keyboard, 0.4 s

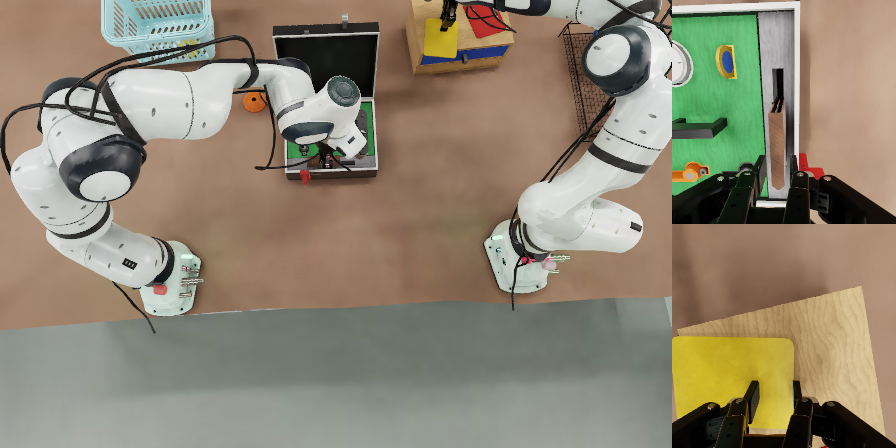R 323 1079 851, 2 100 -4, 9 4 99, 37. L -48 1075 416, -16 99 0, 3 0 -100, 28. Camera 1217, -1 98 20, 100 1 0

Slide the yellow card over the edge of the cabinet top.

R> d1 s5 x1
